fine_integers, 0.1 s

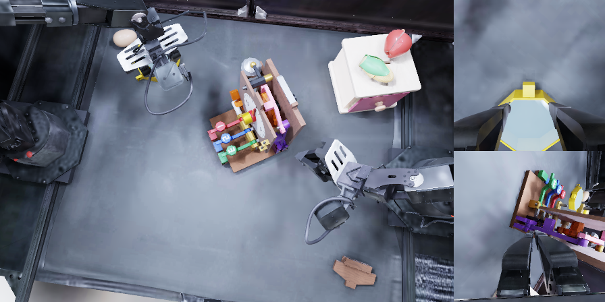R 17 -148 116, 26 67 -70, 35 60 71, 0. L 209 194 74, 1 0 -100, -62 79 -1, 43. Camera -128 -18 718, 23 4 -97, 13 -99 -1
1702,-14800,11646,6695,27225,11763,0,20930,19392,7442,-10197,29589,-140,4302

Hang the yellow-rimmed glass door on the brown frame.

1697,-14797,11647,6694,27229,11760,0,20830,19277,7147,-10201,29684,9,4430
